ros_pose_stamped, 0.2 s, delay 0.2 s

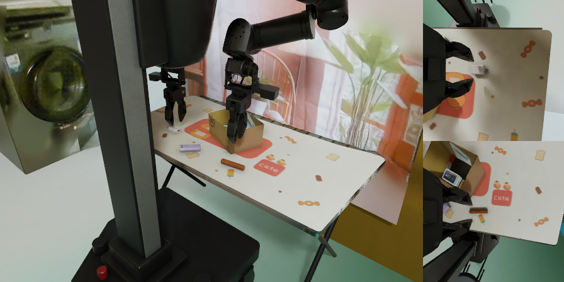R 147 -157 127, -1 1 -100, -99 -15 1, 41. L 207 217 47, 0 0 -100, 100 8 0, 52. Camera -644 -723 672, 66 57 -50, 65 -76 0
right_pose: {position: {x: 0.1473, y: -0.1570, z: 0.1273}, orientation: {x: -0.759, y: 0.651, z: 0.005, w: 0.000}}
right_gripper: {position: 0.0411}
left_pose: {position: {x: 0.2068, y: 0.2165, z: 0.0472}, orientation: {x: -0.679, y: -0.734, z: -0.001, w: 0.002}}
left_gripper: {position: 0.0519}

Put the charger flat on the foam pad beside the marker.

right_pose: {position: {x: 0.1466, y: -0.1573, z: 0.1266}, orientation: {x: -0.764, y: 0.645, z: 0.005, w: 0.001}}
right_gripper: {position: 0.0407}
left_pose: {position: {x: 0.2063, y: 0.2165, z: 0.0455}, orientation: {x: -0.679, y: -0.734, z: 0.000, w: 0.003}}
left_gripper: {position: 0.0523}
